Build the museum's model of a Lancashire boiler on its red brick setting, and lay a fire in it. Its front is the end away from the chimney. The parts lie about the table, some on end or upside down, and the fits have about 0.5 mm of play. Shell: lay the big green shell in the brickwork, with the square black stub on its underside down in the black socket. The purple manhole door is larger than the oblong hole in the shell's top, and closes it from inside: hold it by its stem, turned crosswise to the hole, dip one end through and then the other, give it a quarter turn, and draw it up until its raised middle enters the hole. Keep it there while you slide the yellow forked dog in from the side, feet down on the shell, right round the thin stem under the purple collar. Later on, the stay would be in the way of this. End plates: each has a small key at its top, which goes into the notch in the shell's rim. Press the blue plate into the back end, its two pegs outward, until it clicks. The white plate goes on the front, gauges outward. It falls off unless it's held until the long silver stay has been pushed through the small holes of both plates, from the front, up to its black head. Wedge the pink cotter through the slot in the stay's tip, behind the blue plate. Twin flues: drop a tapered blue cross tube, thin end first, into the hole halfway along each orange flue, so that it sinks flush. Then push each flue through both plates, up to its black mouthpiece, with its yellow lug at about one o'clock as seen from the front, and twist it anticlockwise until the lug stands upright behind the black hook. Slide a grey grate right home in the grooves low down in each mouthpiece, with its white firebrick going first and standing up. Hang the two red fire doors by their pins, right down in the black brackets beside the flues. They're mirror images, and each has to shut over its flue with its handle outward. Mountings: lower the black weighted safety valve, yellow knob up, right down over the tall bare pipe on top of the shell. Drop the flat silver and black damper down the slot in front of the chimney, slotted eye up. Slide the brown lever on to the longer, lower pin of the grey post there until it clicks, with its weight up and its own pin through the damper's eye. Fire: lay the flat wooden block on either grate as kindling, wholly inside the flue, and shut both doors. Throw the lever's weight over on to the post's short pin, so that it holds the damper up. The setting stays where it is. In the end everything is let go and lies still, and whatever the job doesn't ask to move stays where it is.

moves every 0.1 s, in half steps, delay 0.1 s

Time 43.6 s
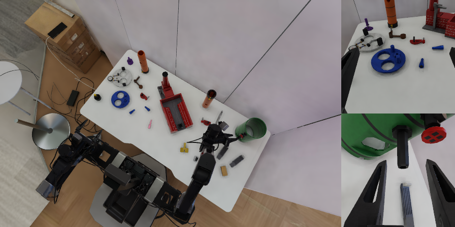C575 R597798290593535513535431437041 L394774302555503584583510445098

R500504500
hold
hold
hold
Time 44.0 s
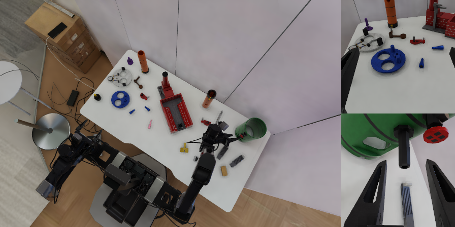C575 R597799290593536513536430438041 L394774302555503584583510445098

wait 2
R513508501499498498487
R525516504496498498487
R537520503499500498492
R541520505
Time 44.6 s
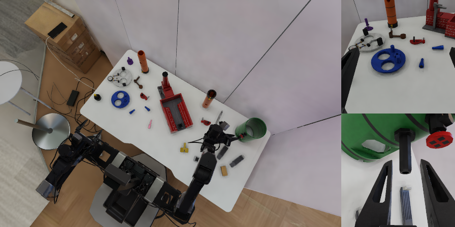C575 R600800291593535514536429440029 L394774302555503584583510445098

R538512504
R532508503
R525508504
R521506505
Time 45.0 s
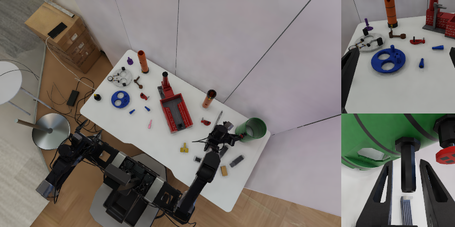C575 R606803291593535514536429440029 L394774302555503584583510445098

R515504504
R511502502
R506500501
hold
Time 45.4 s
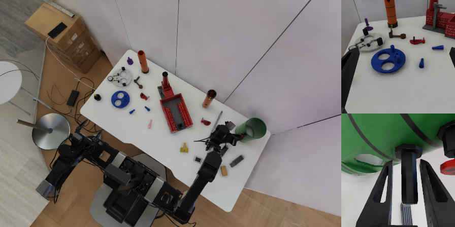C575 R609804292593535514536429440029 L394774302555503584583510445098

hold
hold
R501498502500500500472
R500498500500500500472
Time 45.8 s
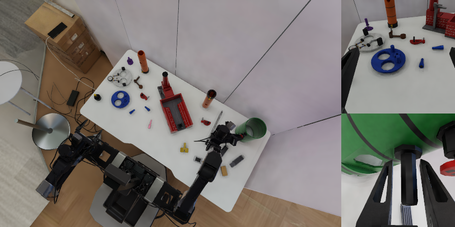C575 R609804292593535514536429439022 L394774302555503584583510445098

R500500500500500500485
R500502500500500500487
R500502500500500500487
R500502500500500500487
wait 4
R497480502 L503486500490502497460
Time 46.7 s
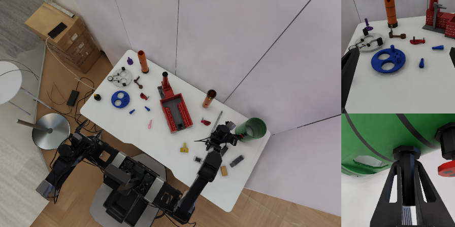C575 R609804292593535514536429439014 L394774302555503584583510445098

R496458505500498500490 L506472501481504491460
R481438519492488496490 L514442505469506485460
R471418531487480492490 L522420509460508480465
R459404545489472488490 L533410518456506480477
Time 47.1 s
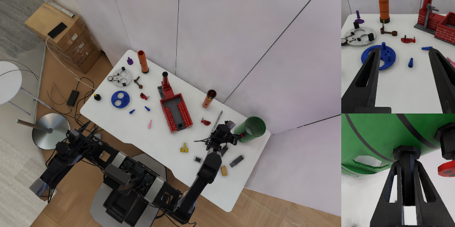C575 R607801293591538516540424448014 L395767303557512581582494443046

R455392550489470486490 L541412522457508482490
R453390547490470483490 L550418530457502485500
R449396545487470482490 L569422526458508486500
R445398540489470481490 L576432536459500488500
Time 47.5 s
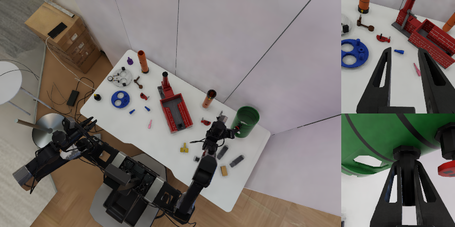C575 R598788301589536529544415471014 L403750307562527574578465448030

R442400540489470481490 L588438535460502490500
R442400536490470480490 L597452533461500491500
R439400532489468478490 L601458532462496493500
R439400528491470477490 L612472524465496496500
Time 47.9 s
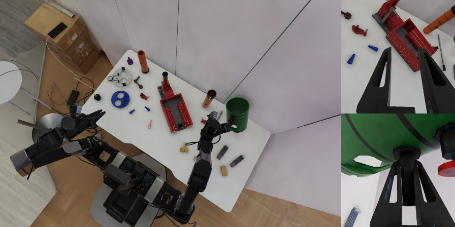C575 R587776308584532543538407496014 L418739314563540566574445462030

R436400525491470477490 L617480521466496495500
R437402522492470476490 L623494511468496497500
R434402519492470476490 L623502509472494499500
R433400514494472472490 L627514501473494500500
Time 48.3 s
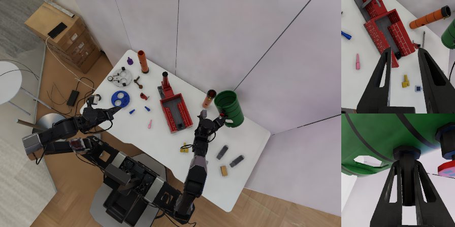C575 R575765313577529557522404518014 L440736317563552558573434481030

R431400511494472472490 L626524496476492501500
R430402507495470474490 L620534491478492501500
R431402504497470472490 L614540486481494501500
R428406501499472471490 L582536489487496502500
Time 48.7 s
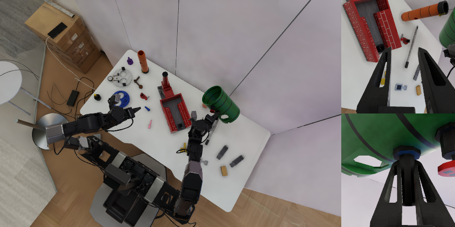C575 R562753315568524569499406533014 L463740317560560553572431497030

R424410499500470473490 L555528497494498502500
R414422501501466477490 L524514502
R410430502502466479490 L510502503
R405454503504466489490 L504498502
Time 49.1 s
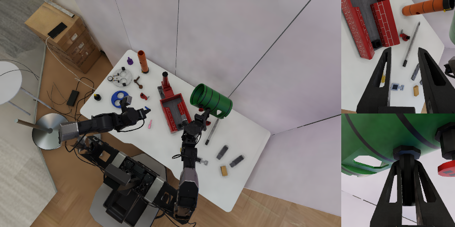C575 R547744316555519581475411538014 L472745316558564551574433501030

R402474505506464498490 L502498503
R403498507505464506490
R406508507506466511490
R409516505503470515490
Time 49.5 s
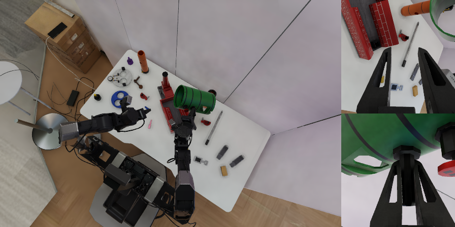C575 R529746318533523592465413534014 L472745316558564551573432501030

R411520504503472518490
R410520499503470520490
R412520495503470520490
R413518490501472519490
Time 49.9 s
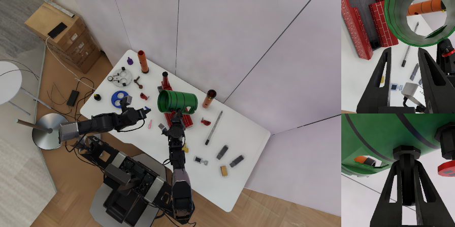C575 R511757319510530595470410532014 L472745316558563551573432501030

R413516487501474522490
R417512482500474520490
R423510480500476517490
R449496485502484513490
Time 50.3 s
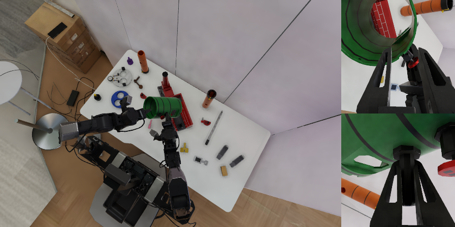C575 R495766315488536592476409533014 L472745316558563551573432501030

R468484494506490511490
R486472501508496507490
R492468503511500504490
R496468505511500504490
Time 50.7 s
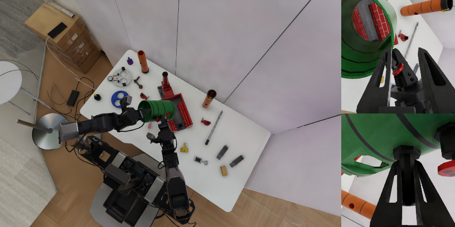C575 R490769313481539590478409534014 L472745316558563551573432501030

R496466505511500504490
R498466504510500503490
R498466504510500503490
R500468503510500503490
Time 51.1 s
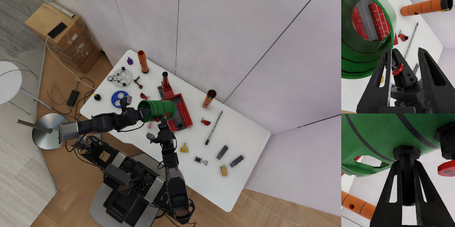C575 R489768313481538591479408534014 L472745316558563551573432501030

R500478503507500502490
R498490501
hold
hold
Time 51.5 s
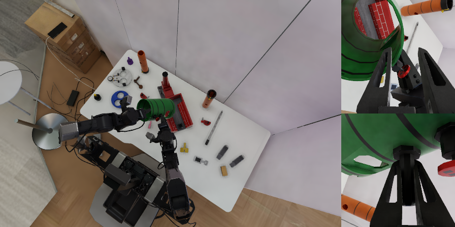C575 R489765314480534592480407530014 L472745316558563551573432501030

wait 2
L510514510
L520524520
L516528518498500501500
L512530516
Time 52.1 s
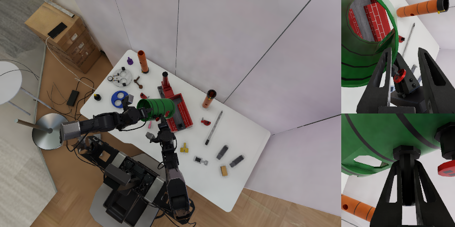C575 R489765314480534592480407530014 L475746318560562551572430501030

L512524516
L513522515
L511524512
L506518508
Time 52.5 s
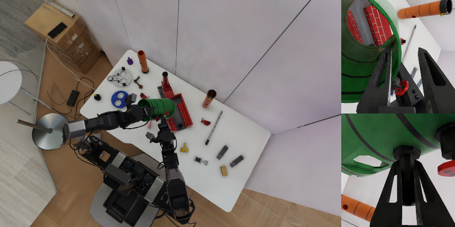C575 R489765314480534592480407530014 L477749321560562551572430501030

L506514508
L506514508
L507516510
L507516510
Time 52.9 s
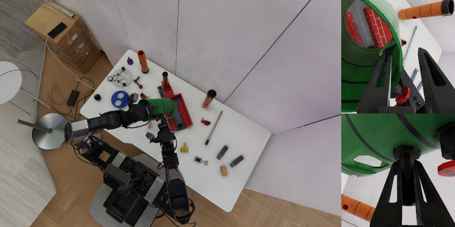C575 R489765314480534592480407530014 L479751322559562551572431501030

L505514506
L501510502
L498508501
L498506501
